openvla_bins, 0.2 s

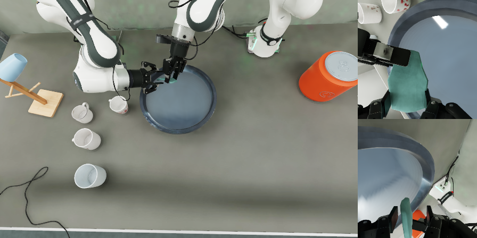R -84 -195 832, 75 -19 63, 2 -95 -31, 49. L -36 -177 809, -27 83 49, 58 -27 77, 54. Camera 936, -5 -34 -94

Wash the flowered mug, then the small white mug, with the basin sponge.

128 128 128 128 127 128 25 128 128 128 128 128 128 39
